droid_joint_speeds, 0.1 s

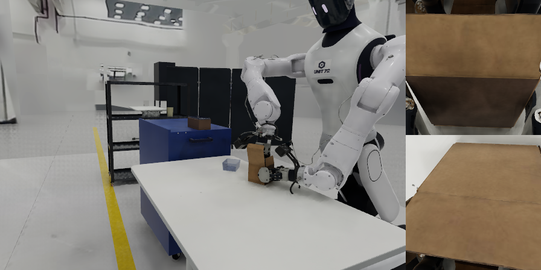R joints 10 -79 -35 -81 149 23 -45, 419 -40 58, 15 4 -99, -93 -32 -15, 37. L joints 15 -79 59 -55 4 -4 63, 408 -23 48, 36 -93 -10, -93 -36 0, 92. Camera 1152 790 377, -48 -86 -16, -88 48 1

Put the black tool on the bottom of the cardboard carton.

[0.32, 0.22, 0.06, -0.55, 0.11, -0.02, -0.23, 0.83, 0.00, 0.00, 0.00, 0.00, 0.00, 0.00, 0.00, 0.33]
